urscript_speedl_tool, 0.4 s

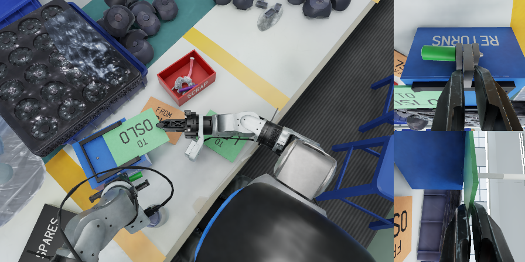R -93 597 206, -100 -1 -1, 1 -100 -3, 3. L -175 593 67, -22 90 38, -86 0 -50, 8. Camera 690, 0 95 31, 100 0 0

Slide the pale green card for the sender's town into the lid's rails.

speedl(in_tool([0.021, 0.001, 0.037, -0.02, 0.02, 0.01]), a=5) # right
rq_move(255) # right
speedl(in_tool([0.000, 0.000, 0.000, 0.00, 0.00, 0.00]), a=5) # left
rq_move(255) # left
